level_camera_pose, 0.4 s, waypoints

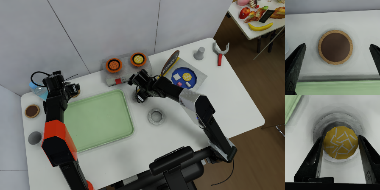R -7 857 345, -35 90 26, 60 0 80, 48. L -382 825 360, -19 76 62, 96 0 29, 92. Camera 903, 0 93 36, 100 0 0
R498714336465590526560500580048 L405706340481576562596500529092

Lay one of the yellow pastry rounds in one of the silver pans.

R498718336466591525560500580037 L405706340481577562596500529093
